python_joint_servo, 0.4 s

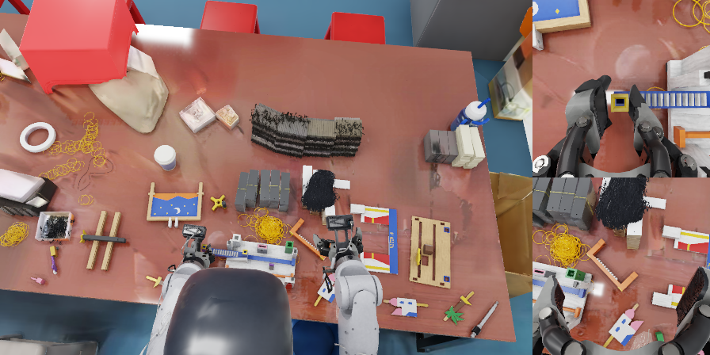R joints -88 -79 92 -126 -77 -3 65, 459 -235 239, 79 13 -59, 16 -99 -1, 121. L joints 93 -96 -81 -100 95 4 -43, 436 166 68, 70 -4 -71, -5 -100 1, 17. Camera 58 -50 1396, 44 2 -90, 8 -100 1
right.servo_j([-1.537, -1.384, 1.598, -2.191, -1.339, -0.054, 1.129])
right.gripper.move(0.121)
left.servo_j([1.626, -1.668, -1.422, -1.742, 1.659, 0.069, -0.752])
left.gripper.move(0.017)

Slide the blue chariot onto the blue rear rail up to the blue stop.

left.servo_j([1.625, -1.698, -1.383, -1.729, 1.694, 0.103, -0.748])
left.gripper.move(0.000)
